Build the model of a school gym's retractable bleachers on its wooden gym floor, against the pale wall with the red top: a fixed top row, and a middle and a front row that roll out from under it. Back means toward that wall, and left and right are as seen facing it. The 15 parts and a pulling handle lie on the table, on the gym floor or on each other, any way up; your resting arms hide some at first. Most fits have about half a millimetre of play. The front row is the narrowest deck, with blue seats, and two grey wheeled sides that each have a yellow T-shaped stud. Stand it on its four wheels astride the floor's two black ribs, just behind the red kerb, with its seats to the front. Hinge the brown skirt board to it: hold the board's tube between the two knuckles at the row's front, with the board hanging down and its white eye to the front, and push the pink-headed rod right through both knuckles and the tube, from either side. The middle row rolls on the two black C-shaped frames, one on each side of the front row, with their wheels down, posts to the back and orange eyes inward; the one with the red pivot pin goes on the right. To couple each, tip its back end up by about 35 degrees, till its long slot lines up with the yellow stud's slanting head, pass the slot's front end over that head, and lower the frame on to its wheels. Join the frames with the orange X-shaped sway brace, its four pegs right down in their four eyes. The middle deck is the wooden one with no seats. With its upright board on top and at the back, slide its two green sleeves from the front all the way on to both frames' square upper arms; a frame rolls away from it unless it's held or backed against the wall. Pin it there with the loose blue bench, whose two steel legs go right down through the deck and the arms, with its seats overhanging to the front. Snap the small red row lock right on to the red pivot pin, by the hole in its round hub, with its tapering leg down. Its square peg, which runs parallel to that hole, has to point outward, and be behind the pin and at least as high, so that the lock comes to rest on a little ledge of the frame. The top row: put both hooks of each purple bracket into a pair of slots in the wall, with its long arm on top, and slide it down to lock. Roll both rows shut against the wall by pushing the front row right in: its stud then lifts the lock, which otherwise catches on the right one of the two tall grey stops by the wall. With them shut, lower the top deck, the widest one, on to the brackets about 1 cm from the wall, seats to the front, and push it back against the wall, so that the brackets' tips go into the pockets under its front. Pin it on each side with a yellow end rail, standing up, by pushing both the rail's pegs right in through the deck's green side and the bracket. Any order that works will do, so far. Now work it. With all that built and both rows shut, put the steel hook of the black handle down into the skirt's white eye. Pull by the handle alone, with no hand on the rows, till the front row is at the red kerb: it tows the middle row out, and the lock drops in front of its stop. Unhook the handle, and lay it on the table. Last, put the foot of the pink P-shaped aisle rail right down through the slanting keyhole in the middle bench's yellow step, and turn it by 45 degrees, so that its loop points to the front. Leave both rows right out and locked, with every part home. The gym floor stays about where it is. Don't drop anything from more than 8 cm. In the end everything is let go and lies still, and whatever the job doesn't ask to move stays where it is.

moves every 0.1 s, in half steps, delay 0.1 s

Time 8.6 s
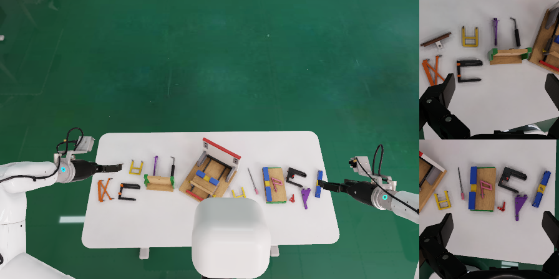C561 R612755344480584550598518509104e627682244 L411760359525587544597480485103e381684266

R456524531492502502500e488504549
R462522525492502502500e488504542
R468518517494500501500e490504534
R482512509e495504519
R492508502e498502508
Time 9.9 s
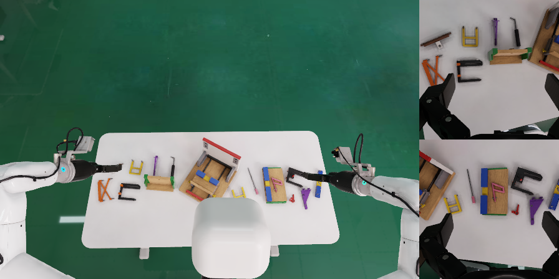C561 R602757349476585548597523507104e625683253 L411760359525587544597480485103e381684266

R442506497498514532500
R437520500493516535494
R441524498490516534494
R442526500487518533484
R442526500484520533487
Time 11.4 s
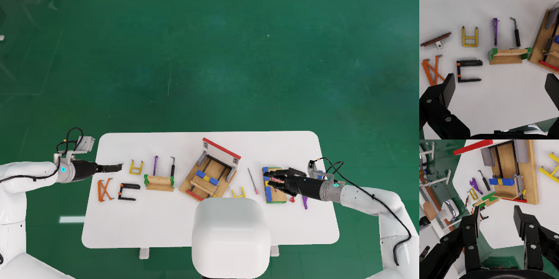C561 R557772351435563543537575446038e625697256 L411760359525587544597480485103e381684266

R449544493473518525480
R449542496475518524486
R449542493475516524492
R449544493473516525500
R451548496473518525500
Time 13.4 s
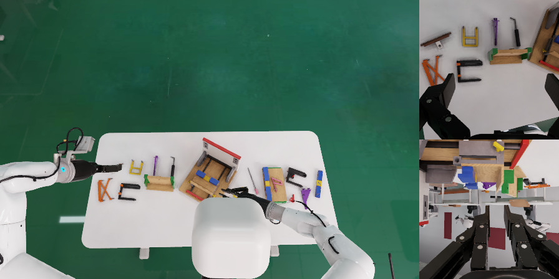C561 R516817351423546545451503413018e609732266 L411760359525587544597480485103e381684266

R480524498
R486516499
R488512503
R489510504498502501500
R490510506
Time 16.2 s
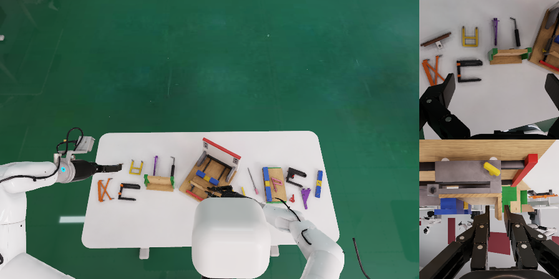C561 R501829358425548545449501414018e594742274 L411760359525587544597480485103e381684266

R496500500501500502482
R496500498498500501492
hold
hold
hold
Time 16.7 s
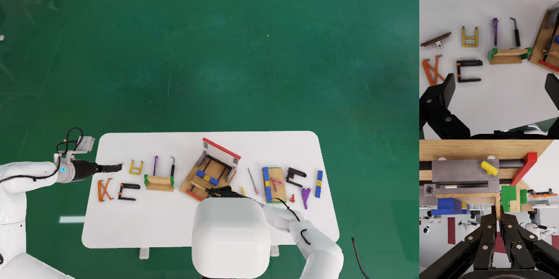C561 R500829358424548545449501414004e594741274 L411760359525587544597480485103e381684266

R500490500
R502478499
R504460502
R508450505
R510466508
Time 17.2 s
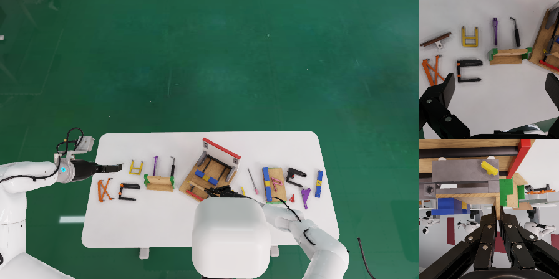C561 R499822357424548544450500413004e597738274 L411760359525587544597480485103e381684266

R511486510
R508498505
hold
hold
hold
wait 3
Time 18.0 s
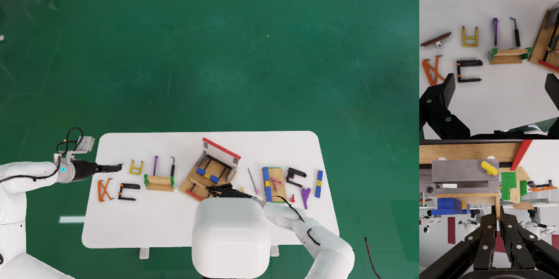C561 R501821358424548545449501414004e600735274 L411760359525587544597480485103e381684266

hold
R503486498505496497497 L516502504
R509470499509494495497 L533506508498502501500
R520450509515490491497 L551512511497504502500
R527436519520486486497 L562516514498504504500
R533428524523484484497 L569516515498504504491
R534424529524484486497 L569516515498504504491e525480534
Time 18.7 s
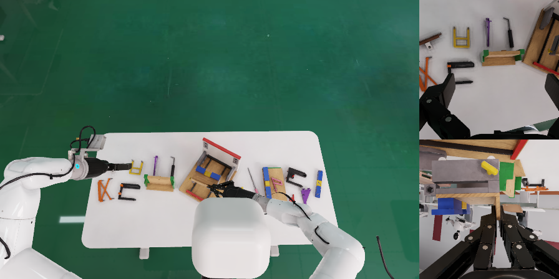C561 R504809358424549542460515409004e605727275 L423762362524588542597480486101e384682271

R538430529526484485497 L570514516498504504484e528478535
R541434529527482484497 L573508517498504504489
R542440528529480483497 L573508517499506503484
R542444528530478480497 L572514515498506504489
R522458522523482484497 L569516515498504504484
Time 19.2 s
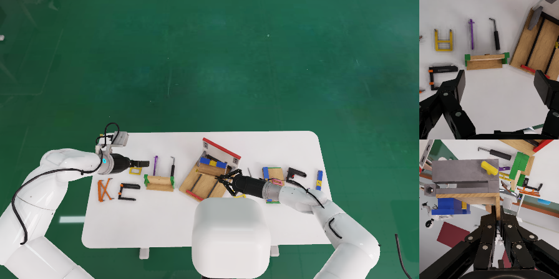C561 R513794363424551539483543411004e609715277 L441766366523589539597482484075e393679281

R503466517519488489497 L574516514498504504489
R495484508510494494497 L574516514498504504484
R498494504 L572514515498504504489
R503500505 L572514515499504503489
R502500503 L572516515498504501494
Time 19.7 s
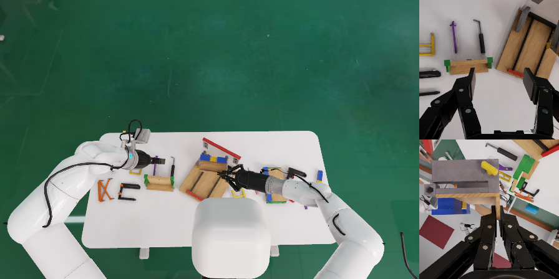C561 R513791364424552539489549414004e609712278 L456769369521590537597484484056e402677290

L573516513497506502500
L573516513
L575516513498504504500
L574516514
L577516512498504504500
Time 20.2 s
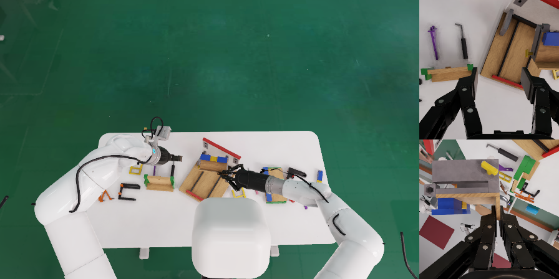C561 R513791365424552540489549414004e609712278 L475773374520592535597485482054e418676299

L576516510
L573516510497504502500
L569516510
L547512505
L540510501497502502500
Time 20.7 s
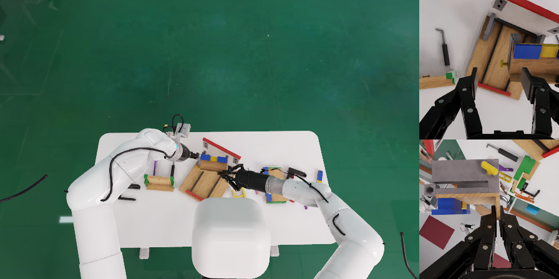C561 R513791365424552540489549414004e609712278 L488776376520592533597486481054e431677305

L538508505
L543508502
L535508500
L523504500498502501500
L520504502
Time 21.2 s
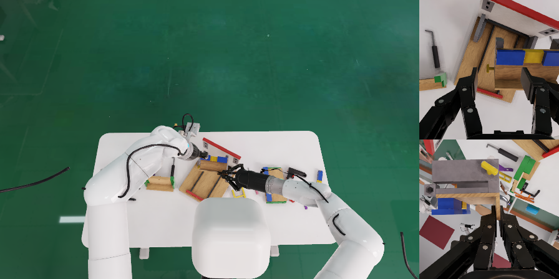C561 R513791365424552540489549414004e609712278 L495777378519593532597487481054e441678307

L519504500
L521504499498502501500
L521504499
L521504499498502501500
L515504498
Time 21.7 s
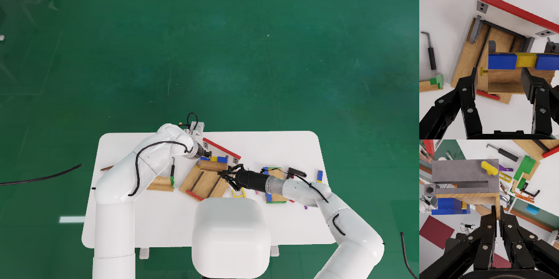C561 R513791365424552540489549414004e609712278 L499778378518593531597488480054e445678307

L511502498
L505502497
L503502498
L503502498
hold
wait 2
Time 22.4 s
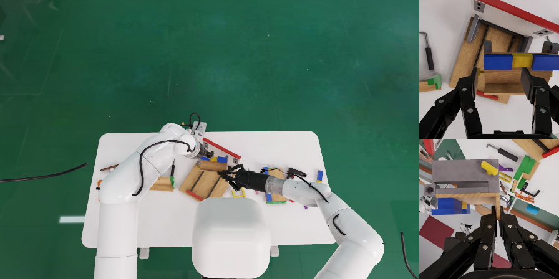C561 R513791365424552540489549414004e609712278 L500778378518594530597488480054e448680307

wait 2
L503514505
L504526511500502500500
L504530511
L502526508
L503522505
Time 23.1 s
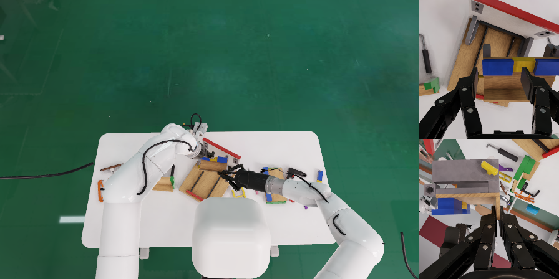C561 R513791365424552540489549414004e609712278 L501783380519594530597487479054e449682308

L501516506
L501514506
L501512506
L500512504
L499512505
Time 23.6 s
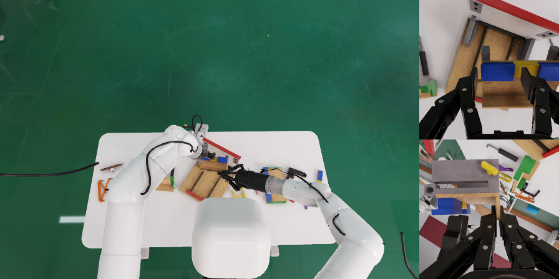C561 R513791365424552540489549414004e609712278 L502786381519594530597487479054e451684308

L499508505
L499506503
L499502503501500502460
L498500501501500502460
L500500500500500500460
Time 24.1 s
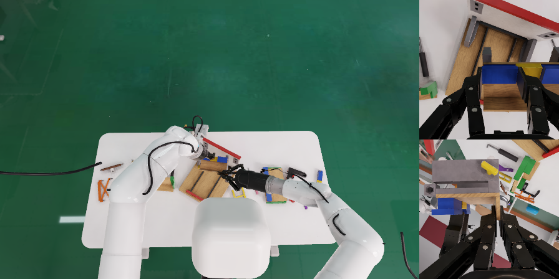C561 R513791365424552540489549414004e609712278 L502788381518594530597488479042e451685309

L498500501500500500460
L498500501500500500460
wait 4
R500498500500500500514
R500498500500500500510
R503498501500500500507
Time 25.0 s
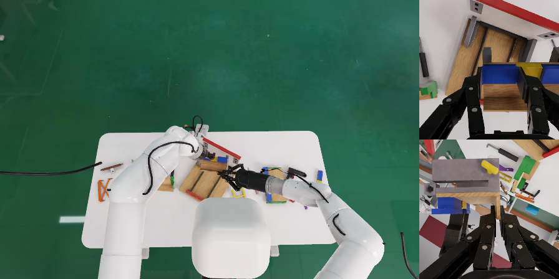C561 R513790365424552540489550414013e609711278 L502788381518594530597488479042e451685309

R504500500
R516494495
R528486488
R544474481
R557470475
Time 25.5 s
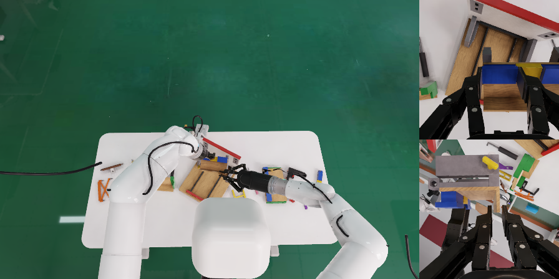C561 R517787362424551539489549414013e612709276 L502788381518594530597488479042e451685308

R570478477504492488500 L500486500502508503490
R577490477509484476500 L501474497504518507490
R576490483512482474500 L504464495507528508490
R574490484513484476500 L505464492508534509490
R576498483512486477500 L500472493506536510490
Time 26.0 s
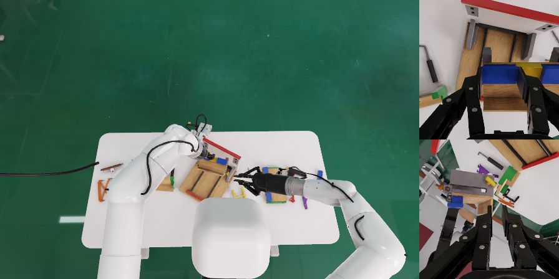C561 R533784355428561534508556417013e616701271 L501783380518594530592495460042e451683308

R577500480510486478500 L500478493507536512490
R577502480508486479500 L503486489507534512490
R575504481508486479500 L503490489505536513490
R574506479508486479500 L498494489505536513490
R573506478508488479500 L503494489504536511490
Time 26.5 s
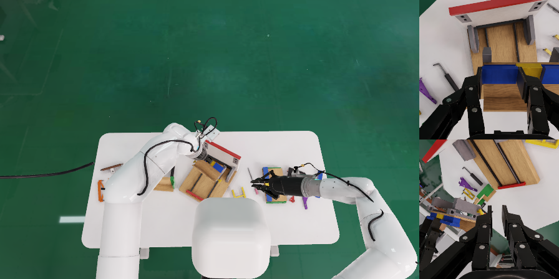C561 R551785349437571530531559425013e619695268 L501780377517594529573508432042e450680308

R576506478508488479500 L503498489504538511490
R574506477508486479500 L501500490504534511490
R574508477508486479500 L503504486504536511490
R572510476508486479500 L502506487504538511490
R573512478510486478500 L500508488504536511490
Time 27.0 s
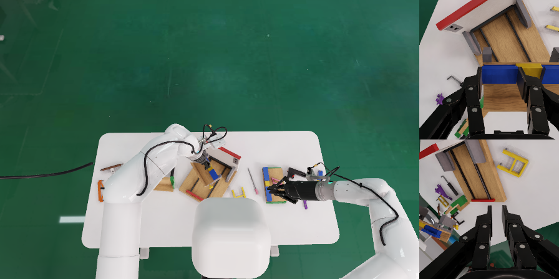C561 R568788343447580528551556435013e621691264 L501780374516595527543518412042e449680308

R571516479511484475500 L499510487504536511490
R556518485508486479500 L501510486504536511490
R537518492509490483500 L502510487504536511490
R517512497504494491500 L502512487504536511490
R510504497 L501514486503536512490
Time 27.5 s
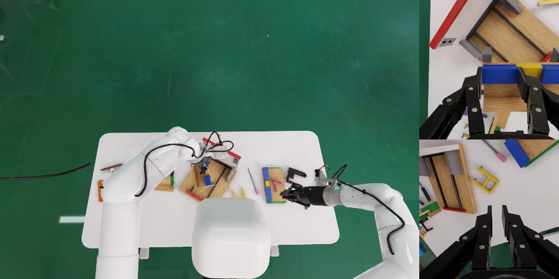C561 R579792340457586528567551446013e623689260 L501783371515595526509525404042e449681308

R504500500 L502514487503538512490
L503514486503538510490
L505516485503536510490
L503516486503536510490
L504518488503538510490
